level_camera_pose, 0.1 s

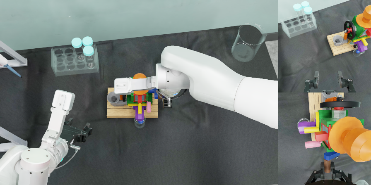R 80 946 452, -1 97 26, -1 -26 97, 13. L -172 910 344, 19 71 68, 96 0 -28, 43. Camera 1083, 0 90 44, 100 0 0
R520736363499597526499474597013 L457728336519571568596500472043

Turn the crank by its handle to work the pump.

R520734364499596526499474596000 L457728336519571568596501472042
